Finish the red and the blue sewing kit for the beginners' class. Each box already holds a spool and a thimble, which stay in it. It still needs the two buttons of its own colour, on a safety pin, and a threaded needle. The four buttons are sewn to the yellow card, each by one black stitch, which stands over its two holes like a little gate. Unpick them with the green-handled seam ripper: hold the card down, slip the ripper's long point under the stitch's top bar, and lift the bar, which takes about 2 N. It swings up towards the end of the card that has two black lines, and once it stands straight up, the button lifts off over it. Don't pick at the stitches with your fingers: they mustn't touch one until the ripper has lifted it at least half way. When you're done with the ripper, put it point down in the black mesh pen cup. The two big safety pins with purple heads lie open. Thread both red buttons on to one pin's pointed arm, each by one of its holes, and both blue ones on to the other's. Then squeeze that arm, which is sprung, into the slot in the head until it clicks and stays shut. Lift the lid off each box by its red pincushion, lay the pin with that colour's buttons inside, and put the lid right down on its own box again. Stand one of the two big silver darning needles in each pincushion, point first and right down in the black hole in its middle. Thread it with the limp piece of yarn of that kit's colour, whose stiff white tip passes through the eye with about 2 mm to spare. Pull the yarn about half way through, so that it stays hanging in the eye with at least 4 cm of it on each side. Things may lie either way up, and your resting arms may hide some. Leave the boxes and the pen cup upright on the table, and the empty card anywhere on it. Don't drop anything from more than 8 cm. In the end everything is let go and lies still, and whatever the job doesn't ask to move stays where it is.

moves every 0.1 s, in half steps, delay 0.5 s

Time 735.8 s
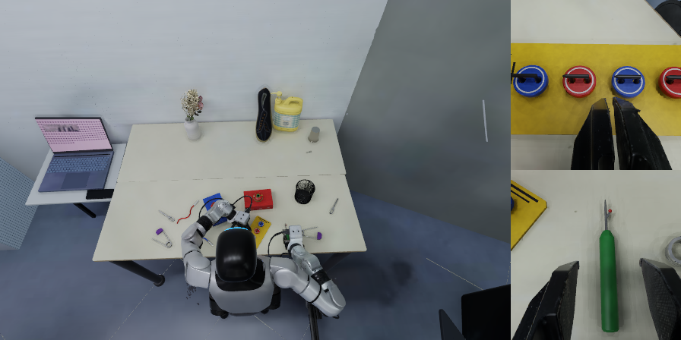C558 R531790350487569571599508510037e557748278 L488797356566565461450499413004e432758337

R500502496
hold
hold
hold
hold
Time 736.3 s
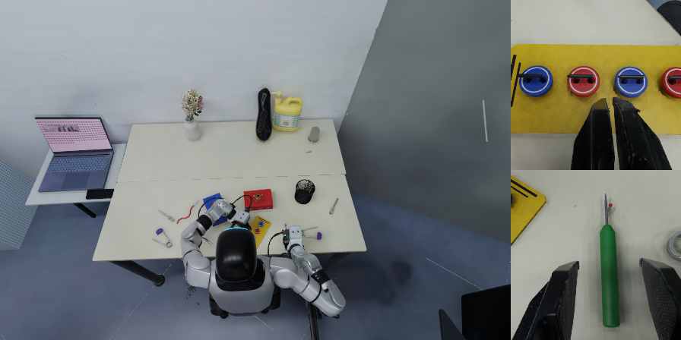C558 R531791349487571570599508510037e557748278 L488797357566565462450500413004e432757337

R498512516 L505514498500502500500
R495522533500498500500 L510526497500504500500
R500526526 L508524497
R503534514 L501522498
R504532512496500498500 L496518498
R503526514 L498516499
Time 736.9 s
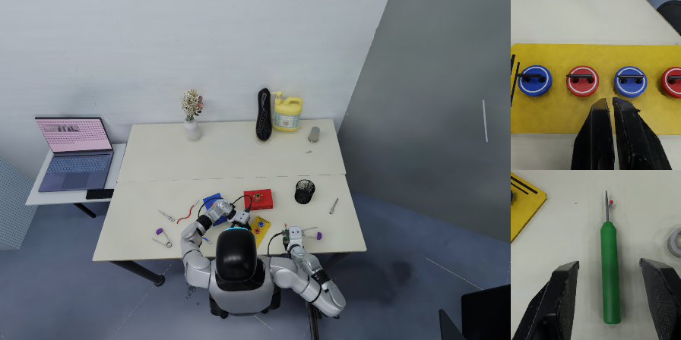C558 R531791349486571569599509511037e557748278 L488797357566565462450499413004e432757337

R502528505 L496516498499502502500
R502524501 L497514497
R502522501 L495514496498502504500e502494505
R503518503 L493516495498500506500e500492504
R503512503 L492522493497500507500
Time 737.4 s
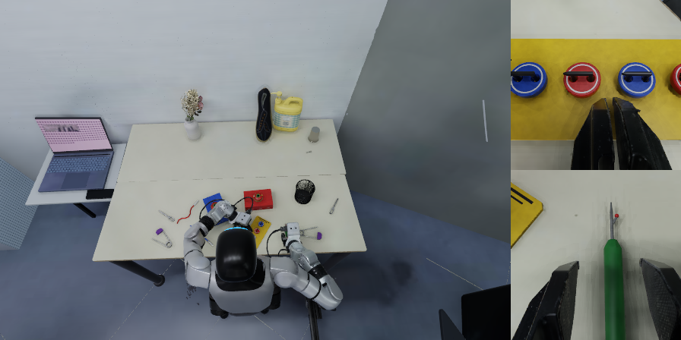C558 R530796355485571569599508512037e557753284 L489801356566564461449499414004e435759337

R502506505 L489526491496498509500
R500500504 L489530491496498509500
L489528491496498509500
L489526491496498509500
L489526491494498510500
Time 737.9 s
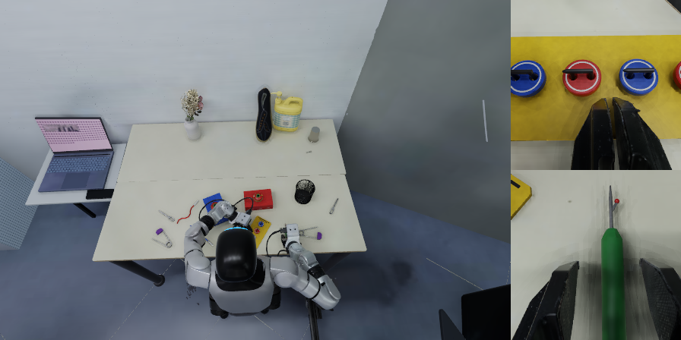C558 R530801355486572568599508513037e556755284 L489802356566564460448500414004e436758338

L489526491494498510500
L489526491494498510500
L489526491496498509500
L489526491496498509500
L489526491496498509500
